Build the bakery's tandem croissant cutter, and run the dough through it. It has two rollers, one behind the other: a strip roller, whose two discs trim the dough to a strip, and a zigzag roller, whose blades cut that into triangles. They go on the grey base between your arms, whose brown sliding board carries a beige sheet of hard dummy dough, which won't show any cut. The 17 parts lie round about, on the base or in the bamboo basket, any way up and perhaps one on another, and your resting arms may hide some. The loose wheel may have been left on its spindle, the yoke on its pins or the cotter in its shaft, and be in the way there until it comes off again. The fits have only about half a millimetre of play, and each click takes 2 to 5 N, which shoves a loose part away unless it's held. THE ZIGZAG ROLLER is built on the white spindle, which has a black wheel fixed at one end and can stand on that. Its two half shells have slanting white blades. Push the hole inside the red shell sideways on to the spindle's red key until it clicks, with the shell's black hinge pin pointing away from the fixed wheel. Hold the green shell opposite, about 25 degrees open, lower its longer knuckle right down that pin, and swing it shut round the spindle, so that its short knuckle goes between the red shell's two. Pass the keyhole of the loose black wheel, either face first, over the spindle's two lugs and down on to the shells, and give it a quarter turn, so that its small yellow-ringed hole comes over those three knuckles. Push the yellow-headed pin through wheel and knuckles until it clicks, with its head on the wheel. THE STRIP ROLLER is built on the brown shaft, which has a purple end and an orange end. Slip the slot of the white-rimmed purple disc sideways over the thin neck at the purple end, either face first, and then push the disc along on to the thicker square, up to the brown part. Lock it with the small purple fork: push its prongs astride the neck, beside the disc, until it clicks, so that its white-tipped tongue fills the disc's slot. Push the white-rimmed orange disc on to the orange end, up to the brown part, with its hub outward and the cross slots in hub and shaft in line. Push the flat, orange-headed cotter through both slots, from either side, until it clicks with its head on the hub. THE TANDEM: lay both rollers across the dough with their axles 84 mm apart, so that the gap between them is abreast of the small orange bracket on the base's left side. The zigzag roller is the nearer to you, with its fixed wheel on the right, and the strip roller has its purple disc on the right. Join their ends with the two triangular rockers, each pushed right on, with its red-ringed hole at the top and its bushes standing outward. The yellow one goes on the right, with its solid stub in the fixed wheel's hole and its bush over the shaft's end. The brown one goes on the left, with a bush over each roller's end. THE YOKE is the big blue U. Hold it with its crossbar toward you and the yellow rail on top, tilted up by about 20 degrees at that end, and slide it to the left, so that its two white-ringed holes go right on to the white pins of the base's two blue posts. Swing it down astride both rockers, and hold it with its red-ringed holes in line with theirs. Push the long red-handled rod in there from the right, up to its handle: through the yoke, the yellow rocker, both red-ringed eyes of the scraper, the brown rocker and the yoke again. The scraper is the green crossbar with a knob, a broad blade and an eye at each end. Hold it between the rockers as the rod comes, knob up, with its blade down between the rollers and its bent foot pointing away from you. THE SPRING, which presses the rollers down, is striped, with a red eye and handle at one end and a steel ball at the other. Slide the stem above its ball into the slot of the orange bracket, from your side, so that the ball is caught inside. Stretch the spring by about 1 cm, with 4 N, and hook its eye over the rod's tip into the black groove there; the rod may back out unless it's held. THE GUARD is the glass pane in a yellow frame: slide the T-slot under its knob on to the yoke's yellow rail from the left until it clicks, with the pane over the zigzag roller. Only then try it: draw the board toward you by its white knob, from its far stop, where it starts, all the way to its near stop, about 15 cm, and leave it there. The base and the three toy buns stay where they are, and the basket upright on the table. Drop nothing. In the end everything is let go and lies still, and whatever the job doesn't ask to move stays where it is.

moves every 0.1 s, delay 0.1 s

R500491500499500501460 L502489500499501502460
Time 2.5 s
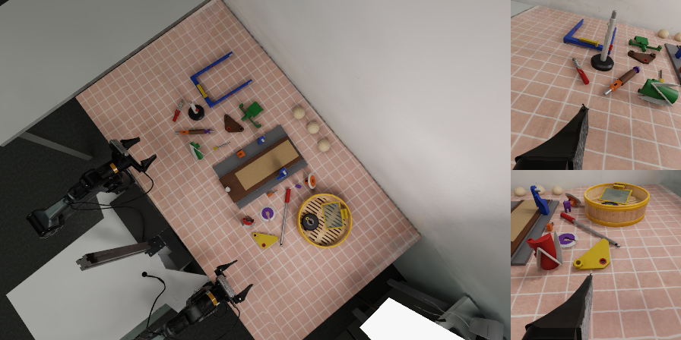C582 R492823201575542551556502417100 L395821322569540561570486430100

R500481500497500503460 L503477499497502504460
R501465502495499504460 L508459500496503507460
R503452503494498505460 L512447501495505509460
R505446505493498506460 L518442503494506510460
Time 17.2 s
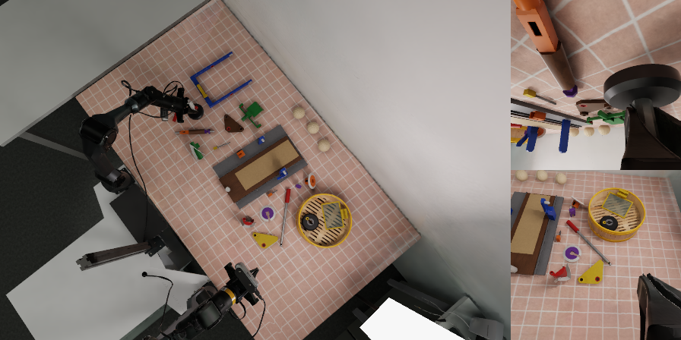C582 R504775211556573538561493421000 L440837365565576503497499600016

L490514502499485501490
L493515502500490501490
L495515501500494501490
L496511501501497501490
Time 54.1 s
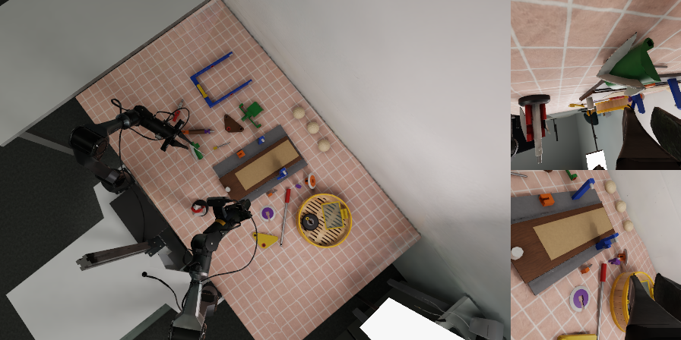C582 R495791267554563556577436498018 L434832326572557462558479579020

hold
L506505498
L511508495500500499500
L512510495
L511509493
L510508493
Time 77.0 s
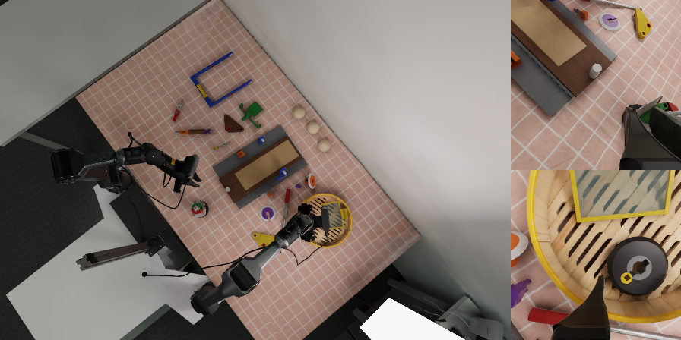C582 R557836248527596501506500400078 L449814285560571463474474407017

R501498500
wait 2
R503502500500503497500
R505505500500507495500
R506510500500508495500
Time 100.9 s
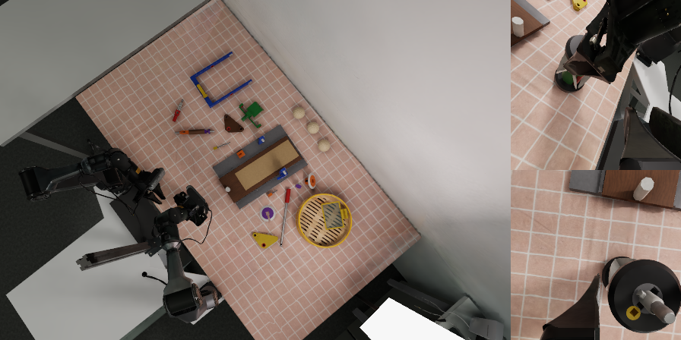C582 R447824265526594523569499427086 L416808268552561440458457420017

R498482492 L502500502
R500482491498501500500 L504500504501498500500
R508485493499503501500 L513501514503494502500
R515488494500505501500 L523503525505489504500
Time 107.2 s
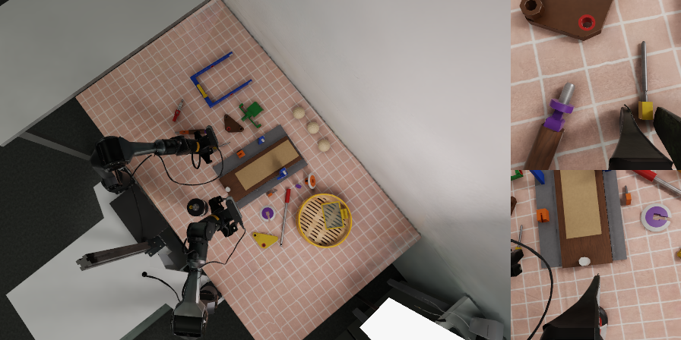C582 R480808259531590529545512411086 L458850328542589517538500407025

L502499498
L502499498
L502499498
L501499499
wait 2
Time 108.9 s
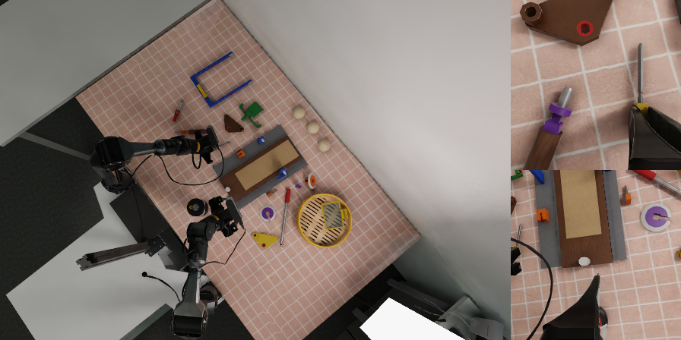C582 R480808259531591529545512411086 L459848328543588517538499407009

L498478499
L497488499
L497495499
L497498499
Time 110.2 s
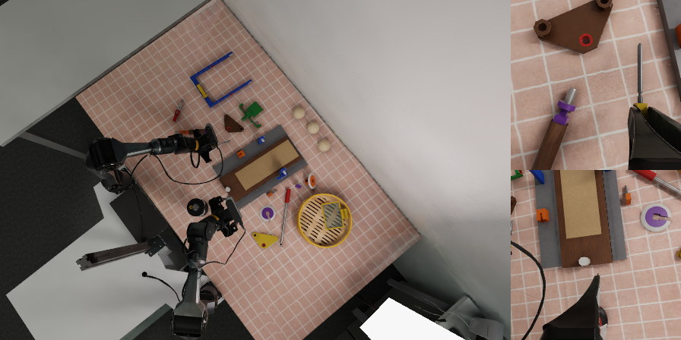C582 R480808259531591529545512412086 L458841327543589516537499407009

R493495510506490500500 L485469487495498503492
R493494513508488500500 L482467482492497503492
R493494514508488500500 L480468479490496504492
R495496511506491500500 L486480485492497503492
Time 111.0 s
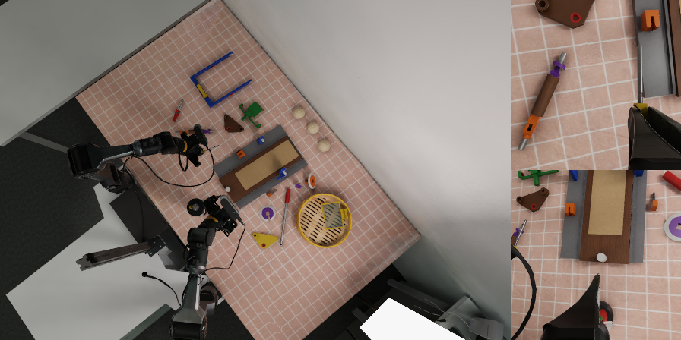C582 R477805264525587543561521424086 L448823317537593505543488410009

R493494510507491499500 L486485476488496503492
R492493511508490499500 L485484472486495503492
R492493512509490498500 L484483469485495504492
R491491513510488498500 L483482465483494504492
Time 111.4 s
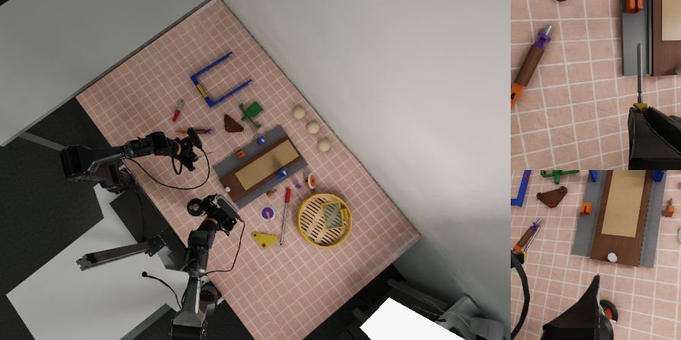C582 R474803266520584551569525432086 L443817309534594495547478415009

R490490513511488497500 L483482463482493505492
R491491512510489498500 L486486468484494504492
R490490512511489497500 L486486467483494505492
R489489512512488496500 L486486464481493506492
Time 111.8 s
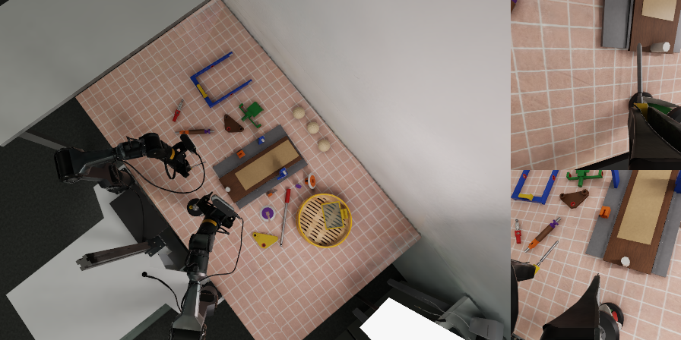C582 R471801268515578560577529443086 L438811298531593480554466423009

R491490510510491497500 L489489471485494505492
R491489510511490496500 L490488470483494506492
R490488510513489495500 L489487467481493506492
R489487509515488493500 L490485464479491507492
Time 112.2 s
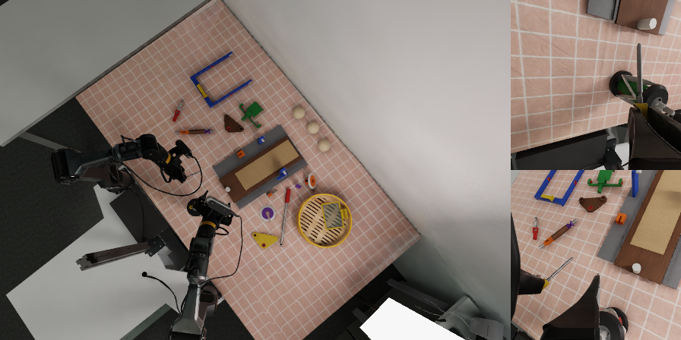C582 R468799270510572569584530456086 L435807289528590467561456434009

R488487509516488492500 L490485463478490508492
R490488507517489491500 L493487466478488509492
R490489506517490490500 L496489469479487509492
R492491503517491488500 L497492472479486510492
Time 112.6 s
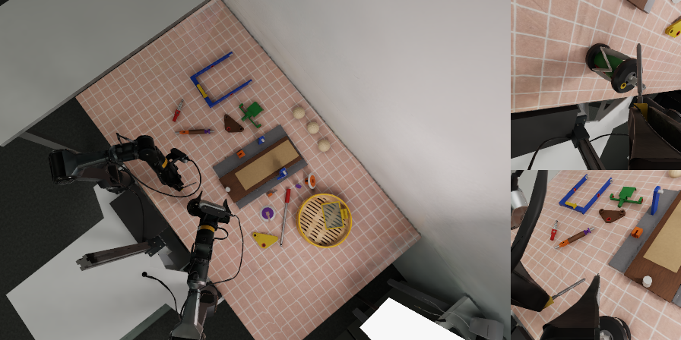C582 R465797272506560580592529472086 L433801278528582451571448453009

R494493501516493487500 L497494473479486511492
R496498496514495485500 L497495475480487512492
R497502493513496484500 L497495477480487513492
R498509488510497482500 L497496479480487513492
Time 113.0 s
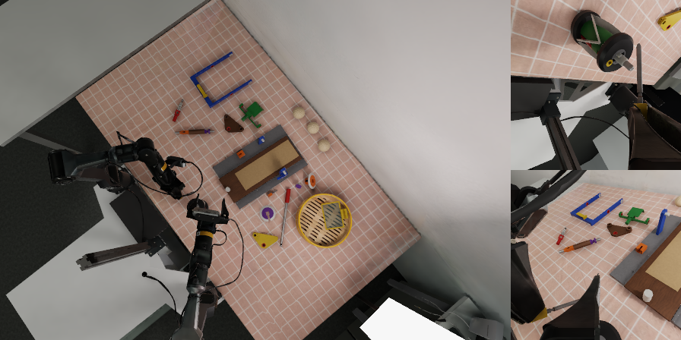C582 R463797270506548588597519483086 L433798270529573439582448476009

R499513485508498481500 L497498481481487514492
R500517482505499480500 L498499483481487515492
R502519480503500480500 L500499485482487515492
R501521479501499480500 L503501488483486515492
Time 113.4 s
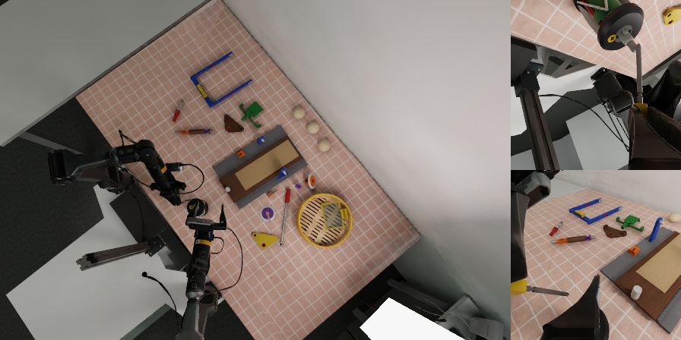C582 R461804264511541591599500488086 L433796265529564429590457498009

R500521478499498480500 L505503491483484514492
R499521478498496480500 L508506494484483514492
R498520478498496481500 L511508497485482514492
R497518480498495482500 L513508501486481514492
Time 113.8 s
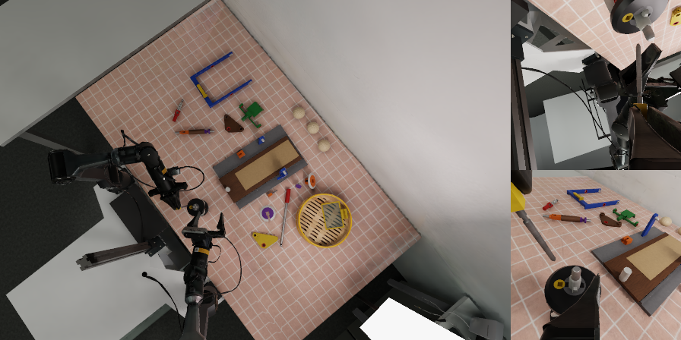C582 R460813256516541590597477493086 L434796261532556424594471518009

R496515482498495484500 L512510503488482514492
R498510487499496487500 L510510503490486511492
R498507490499496489500 L509511504491487510492
R498505491500496491500 L508511504492488510492
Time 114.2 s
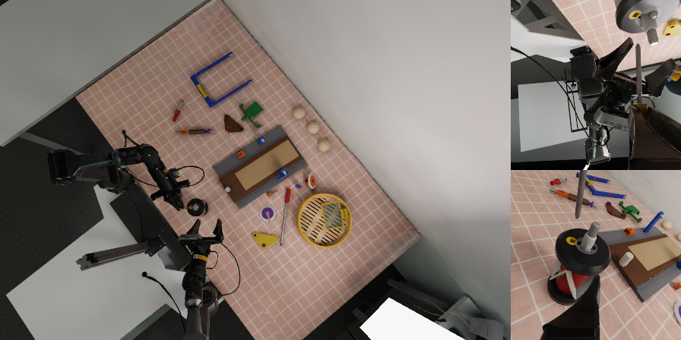C582 R458819250516543589592462502086 L436797261539551423592484536009

R498504492500497492500 L508511505493489510492
R499504493500497493500 L507511505494490509492
R500502496501498494500 L506510505495492507492
R500501496501498495500 L505512504495493506492
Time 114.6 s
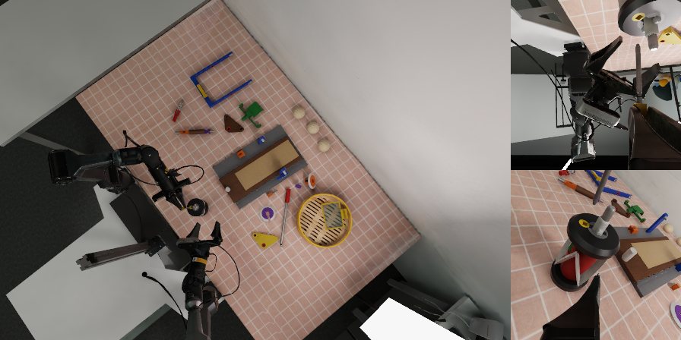C582 R457821247515544589589455507086 L438798262542550424589492545009

R499501496501498494500 L505514504496493506492
R498502495501497494500 L505516504496493507492
R499501496501498495500 L504515504496494506492
R501500498501499497500 L503512504497495505492
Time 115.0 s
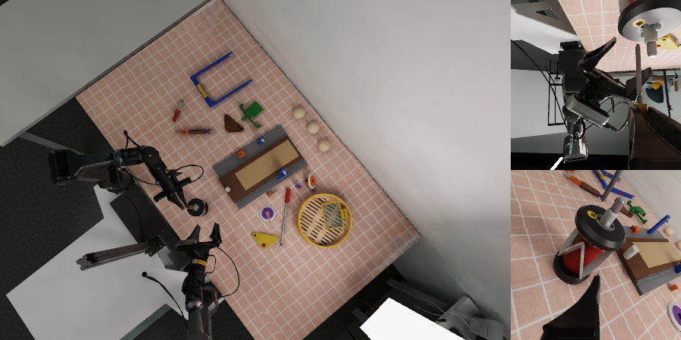C582 R456823246514544589586450511086 L439800262545549425587496550009

R501498500 L503510503498497504492
R502497501 L503508503498497503492
R501497501 L502508503498497503492
R501497501 L502508503498498503492
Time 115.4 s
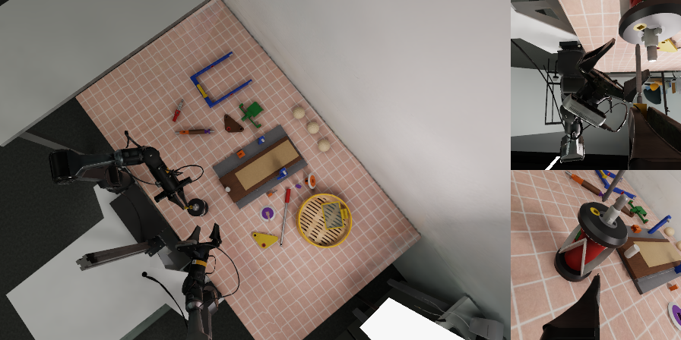C582 R456823245514544589586449511086 L439800262545549425586498551009

R501497501 L502508503498498503492
R501498500 L501506502499498502492
L501504501
L500502500
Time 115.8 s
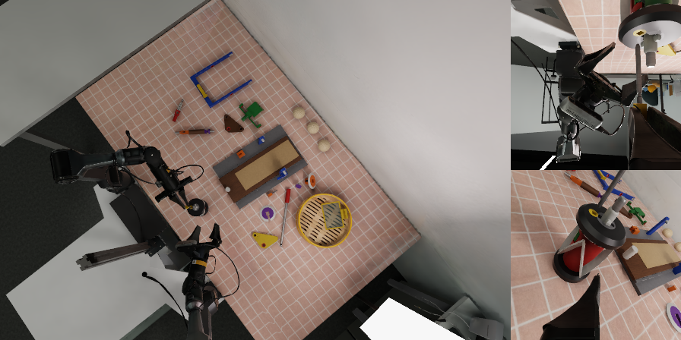C582 R456823245514543589585449511086 L440802263546549426585501553009

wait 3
L500501500
L500503501
L500504501501499499492
L499504501
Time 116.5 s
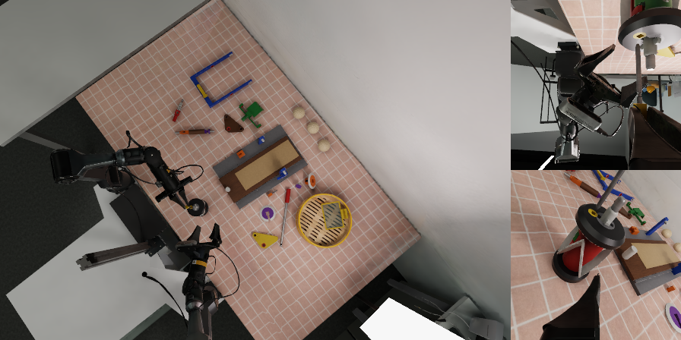C582 R456823245514542589585448511086 L440803263546549426585501553009

L500504501
L500503500501499499492
L500503500
L500504500
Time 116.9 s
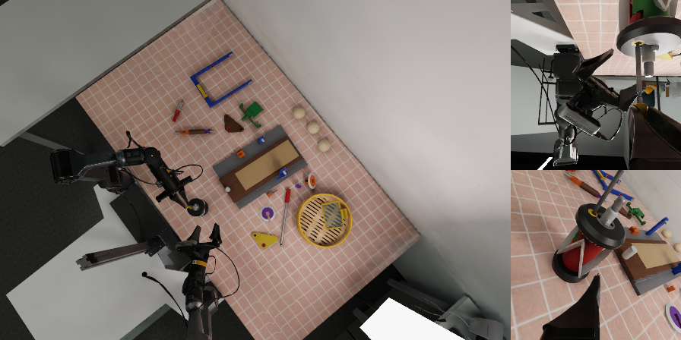C582 R456823245514542589585448511086 L440805263547549427584501554009

L500505500
L500507500
L500506500
L500504500
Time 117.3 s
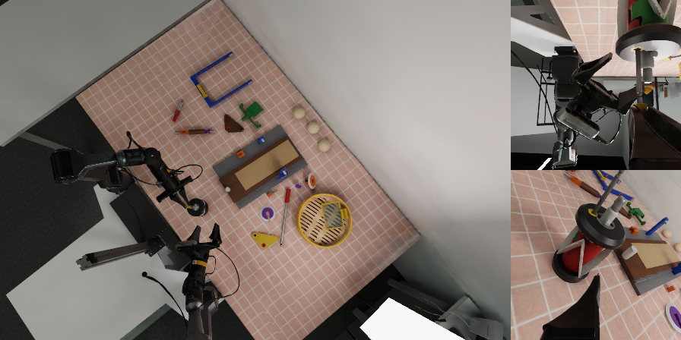C582 R456823245514542589585448511086 L440806264548549427584500555009

hold
hold
hold
hold
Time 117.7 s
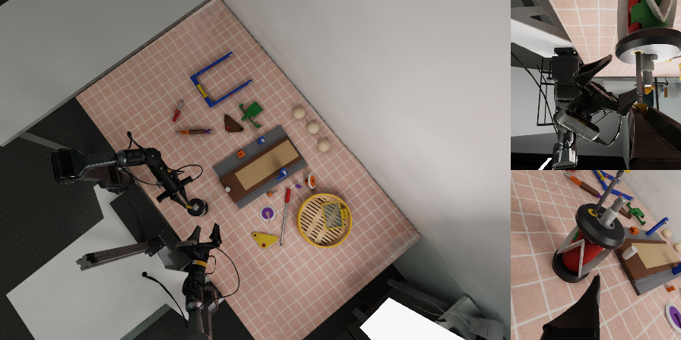C582 R456823245514542589585448511086 L440807264548549427584500555009

L500500499500499500492
L500503500
L500507499
L500513499
L500519499
L500522499
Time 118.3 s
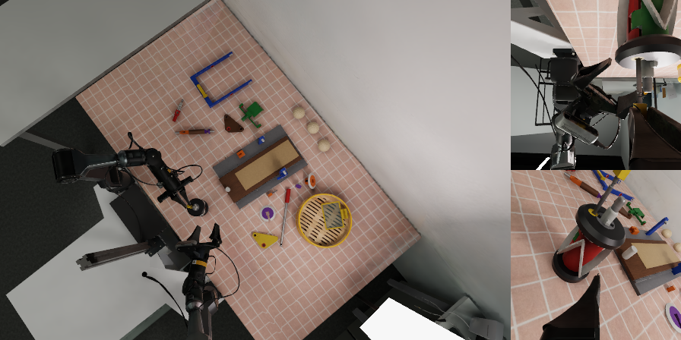C582 R456823245514542589585448511086 L440809264549549428583500556009

L500521500
L500516500
L500513500
L500512500
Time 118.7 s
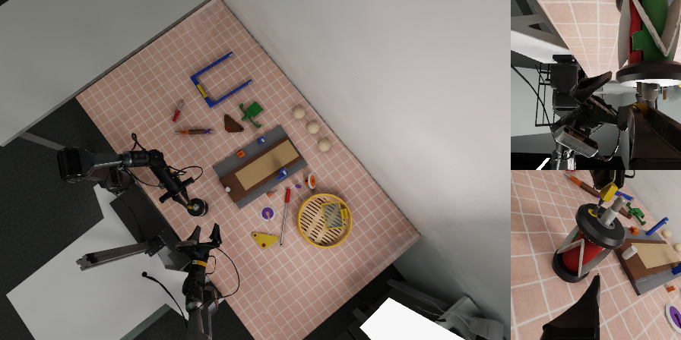C582 R456823245514542589585448511086 L440815263549549427583500556009

L500512500
L500511500
L500511500
L500511500
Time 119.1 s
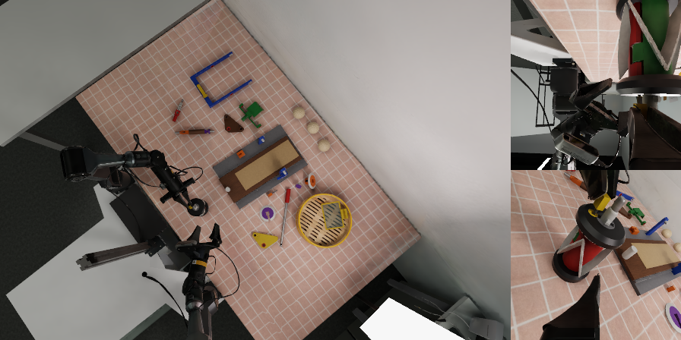C582 R456823245514542589585448511086 L440818263549548427583500556009

L500510500
L500508501
L498508500
L497508500
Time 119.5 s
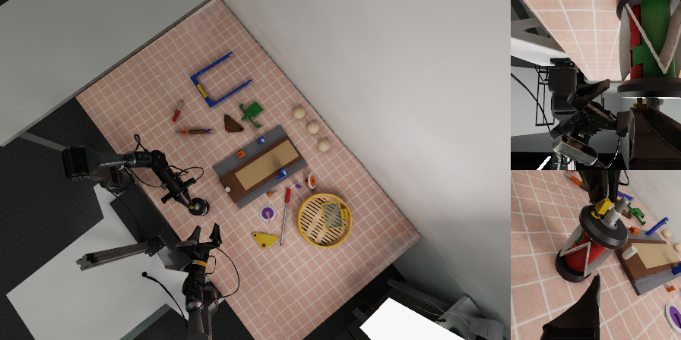C582 R456823245514542589585448511086 L441819263550547427583499556009

L497508500
L497508500
L497508500
L497507500
L497507500
L497506500
L498505500
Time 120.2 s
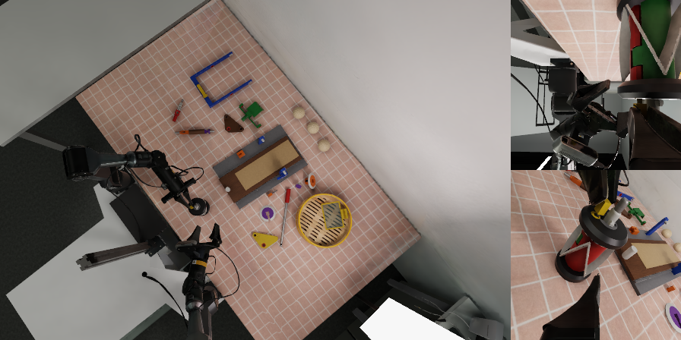C582 R456823245514542589585448511086 L440819263550548427583499556009

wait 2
L500498500
L501497500500501500492
L501497500500501500517
L501497500500501500517
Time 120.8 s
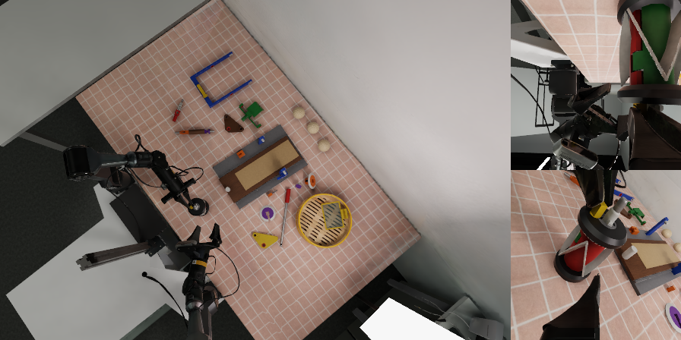C582 R456823245514542589585448511086 L440820263549548428583500556011

L502497501500501500513
L503496501
L504496502
L504496502
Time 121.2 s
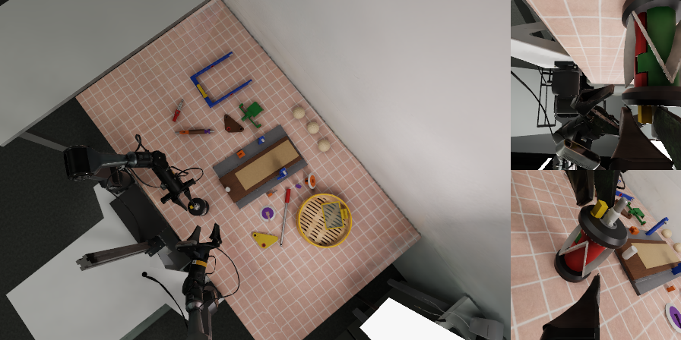C582 R456823245514542589585448511086 L439820263547549427584501555025

L504496502
L503497502
L503497501
L502497500
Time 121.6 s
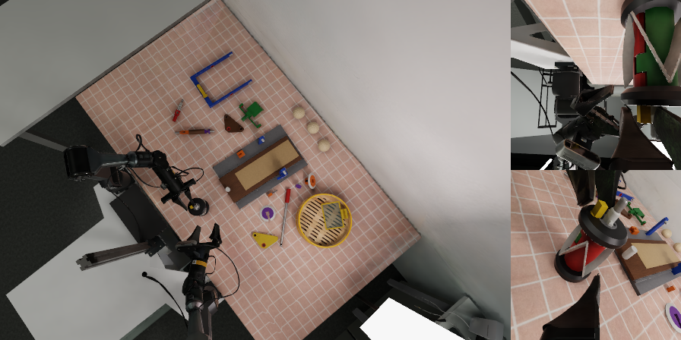C582 R456823245514542589585448511086 L440820263547549427584500554025

L502498500
L501498500
L501498500
L501498500
L501498500
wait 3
R497504503495497500500 L498497503
R494509506489495500500 L496495507
R492510510483491500500 L493492510
R492510514480488500500 L489490510
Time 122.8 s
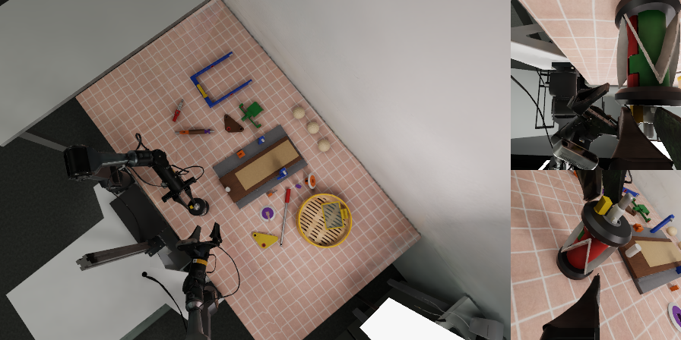C582 R456824246513548587585449516086 L440821265548550428583500556025

R501506517477487499500 L488486510499502498500
R510504520476487500500 L489483508499503497500
R522501519477491500500 L493482506500503495500
R529500517480493500500 L497481504501503494500
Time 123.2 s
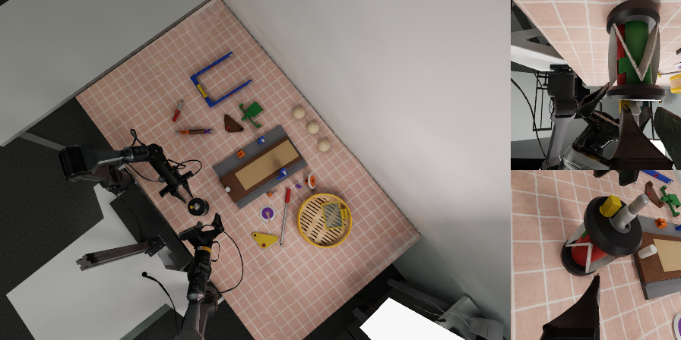C582 R458824253504566575581454536086 L438819271550551430582499557025

R533501514481497501500 L500481503502503493500
R537502511483499501500 L501482501502503493500
R539504509484502502500 L502483500502503493500
R541505507484504503500 L503483500503502492500
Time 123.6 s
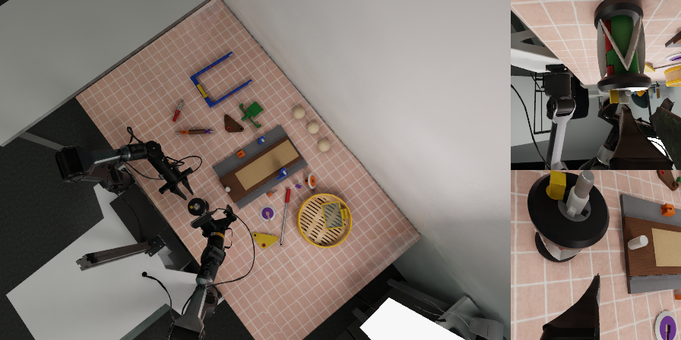C582 R470824259502579561579461547086 L439815273552551431582492557025

R529504504488503503500 L501485499502502494500
R529506502488504503500 L502486500503502493500
R533509501488506504500 L504486501503502493500
R540510502486508504500 L505485502504502492500
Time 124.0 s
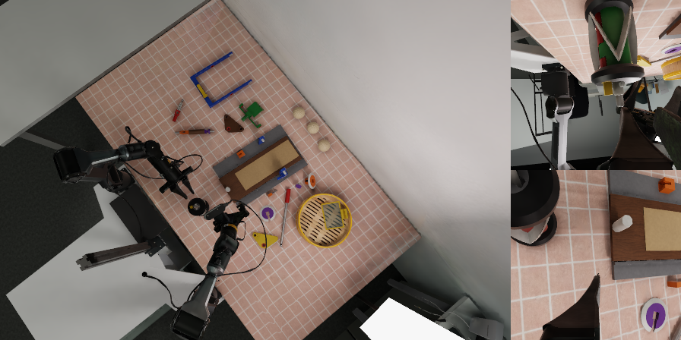C582 R482825261503586550582469548086 L441812274555550432582487556025

R530508500489507503500 L504486501503501493500
R529510498488508504500 L504486502504501493500
R533513497487509505500 L505484502504501492500
R536514497486510505500 L506483503504501491500
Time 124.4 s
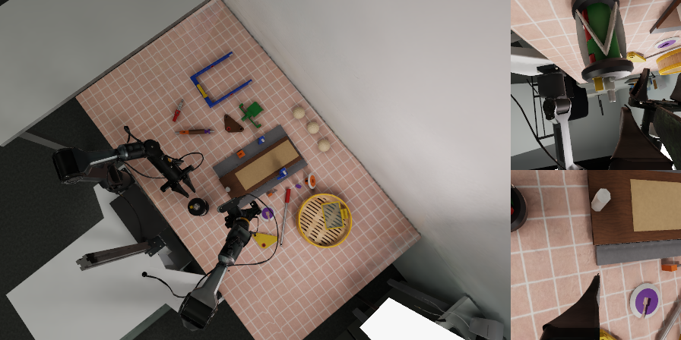C582 R493827262505592539586476545086 L443810275557549434581480556025

R537517494485511505500 L506482503505501491500
R533518492484512506500 L506481503505500491500
R527517492486511506500 L505482503504500492500
R521516491487510505500 L504484502504500492500
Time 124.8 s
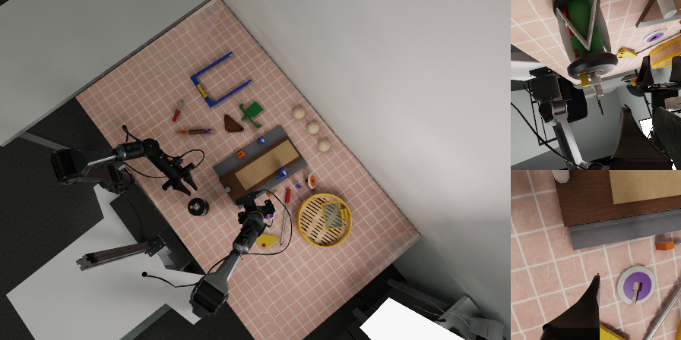C582 R505832262505597525591486538086 L445807277561549437579472555025

R517514491488509505500 L503485501503501493500
R514513491489508505500 L502486500502501494500
R511511492490507504500 L502486499501501494500
R509509493492506504500 L501488499501501495500
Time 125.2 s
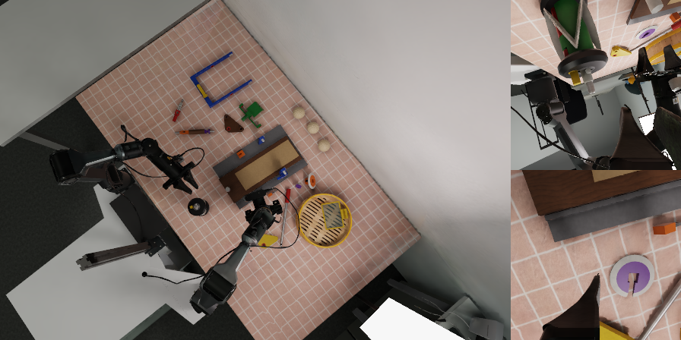C582 R511837260503599514595493531086 L446805278563548439577467554025

R507508493493506503500 L501488499501501495500
R506508493493505503500 L502487500501500495500
R505508493493505503500 L502487500502500495500
R505508493493505503500 L502487499502501495500
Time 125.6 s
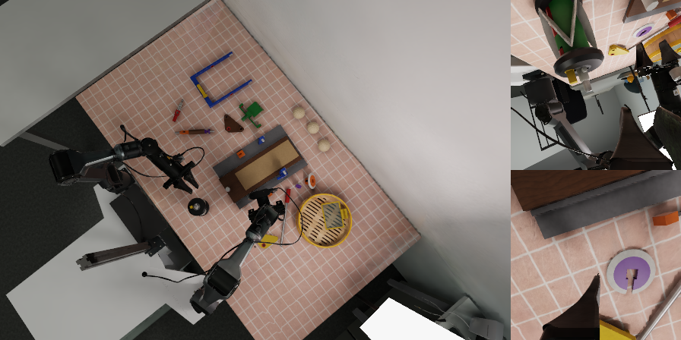C582 R514839259502600507596496527086 L447804279564548440577465554025

R504506493493505503500 L501488499501501495500
R502504494495504503500 L500490498501501496500
R501502495497503502500 L499491498500501497500
R500501495498502502500 L499491497500501497500
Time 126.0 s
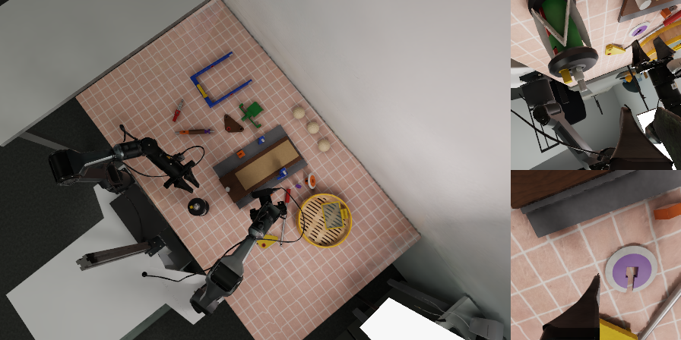C582 R515841259501600503597499524086 L447803279565547441576462553025

R500501496498502502500 L499491497500501497500
R500501496498502502500 L499493497
R500501497 L499495498
L499497498
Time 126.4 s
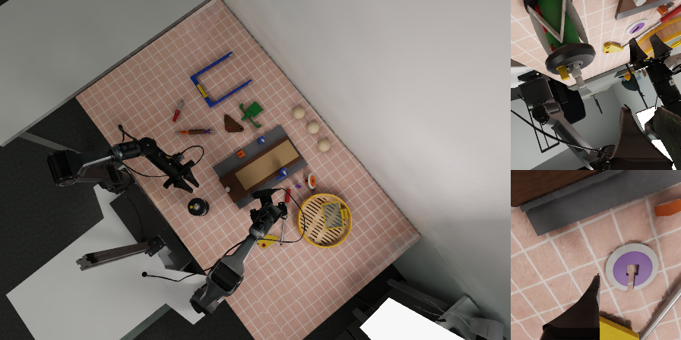C582 R515841258500600502597500523086 L447801279566546441575461553025

L499498498
L499499498
hold
hold
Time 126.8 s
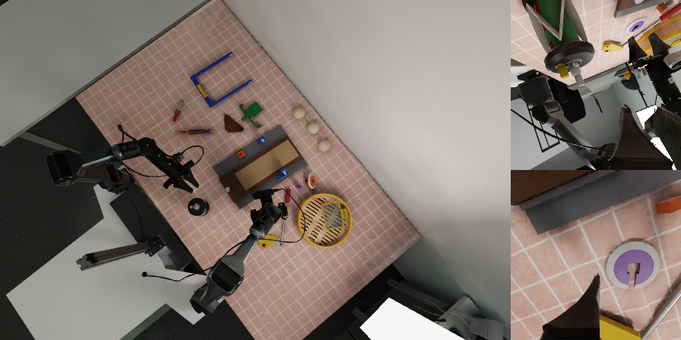C582 R515841257499600501597501522086 L447801279566546441575460553025

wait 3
R500508499
R500515498499499499500
R501518497
R500518499
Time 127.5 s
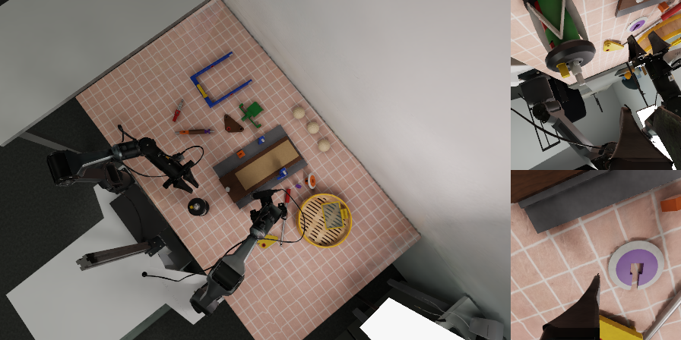C582 R515843257498600500597502522086 L447801279566546441575460553025

R501515500
R502513501
R501512501
R501510500
